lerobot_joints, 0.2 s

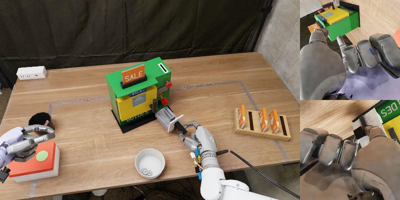R joints -56 -47 -51 -124 13 -37 -63, 491 -124 87, 64 48 -60, -61 79 -1, 15, tips -60 -148 228, -57 -174 229, -30 -142 132, -9 -145 129, 10 -152 121. L joints 87 41 -42 -123 -30 34 -36, 445 328 268, 8 -95 -31, 78 26 -57, 24, tips -55 155 215, -53 188 216, -24 157 120, -4 160 116, 15 165 107. Camera 35 94 876, 62 -11 -77, -18 -98 0
{"right_j1.pos": -56.1, "right_j2.pos": -46.8, "right_j3.pos": -51.4, "right_j4.pos": -124.2, "right_j5.pos": 13.0, "right_j6.pos": -37.1, "right_j7.pos": -62.9, "right_grip.pos": 16, "right_thumb_x.pos": -59.5, "right_thumb_y.pos": -148.2, "right_thumb_z.pos": 227.7, "right_index_x.pos": -57.4, "right_index_y.pos": -173.9, "right_index_z.pos": 229.5, "right_middle_x.pos": -30.1, "right_middle_y.pos": -141.9, "right_middle_z.pos": 132.1, "right_ring_x.pos": -9.4, "right_ring_y.pos": -144.7, "right_ring_z.pos": 128.6, "right_little_x.pos": 9.5, "right_little_y.pos": -152.0, "right_little_z.pos": 120.9, "left_j1.pos": 86.5, "left_j2.pos": 41.5, "left_j3.pos": -41.7, "left_j4.pos": -122.8, "left_j5.pos": -29.8, "left_j6.pos": 33.7, "left_j7.pos": -36.1, "left_grip.pos": 25, "left_thumb_x.pos": -54.9, "left_thumb_y.pos": 155.5, "left_thumb_z.pos": 214.7, "left_index_x.pos": -53.2, "left_index_y.pos": 188.4, "left_index_z.pos": 215.7, "left_middle_x.pos": -24.5, "left_middle_y.pos": 157.5, "left_middle_z.pos": 119.7, "left_ring_x.pos": -3.6, "left_ring_y.pos": 159.5, "left_ring_z.pos": 115.9, "left_little_x.pos": 15.3, "left_little_y.pos": 165.5, "left_little_z.pos": 107.5}

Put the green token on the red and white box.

{"right_j1.pos": -58.8, "right_j2.pos": -42.7, "right_j3.pos": -47.9, "right_j4.pos": -121.3, "right_j5.pos": 10.4, "right_j6.pos": -36.8, "right_j7.pos": -60.7, "right_grip.pos": 0, "right_thumb_x.pos": -60.1, "right_thumb_y.pos": -147.4, "right_thumb_z.pos": 228.0, "right_index_x.pos": -57.4, "right_index_y.pos": -173.8, "right_index_z.pos": 229.4, "right_middle_x.pos": -30.1, "right_middle_y.pos": -142.0, "right_middle_z.pos": 132.1, "right_ring_x.pos": -9.4, "right_ring_y.pos": -144.7, "right_ring_z.pos": 128.5, "right_little_x.pos": 9.5, "right_little_y.pos": -152.0, "right_little_z.pos": 120.9, "left_j1.pos": 86.5, "left_j2.pos": 41.5, "left_j3.pos": -41.7, "left_j4.pos": -122.8, "left_j5.pos": -29.8, "left_j6.pos": 33.7, "left_j7.pos": -36.1, "left_grip.pos": 28, "left_thumb_x.pos": -54.5, "left_thumb_y.pos": 156.3, "left_thumb_z.pos": 214.4, "left_index_x.pos": -53.2, "left_index_y.pos": 188.2, "left_index_z.pos": 215.6, "left_middle_x.pos": -24.5, "left_middle_y.pos": 157.5, "left_middle_z.pos": 119.7, "left_ring_x.pos": -3.6, "left_ring_y.pos": 159.5, "left_ring_z.pos": 116.0, "left_little_x.pos": 15.3, "left_little_y.pos": 165.5, "left_little_z.pos": 107.4}
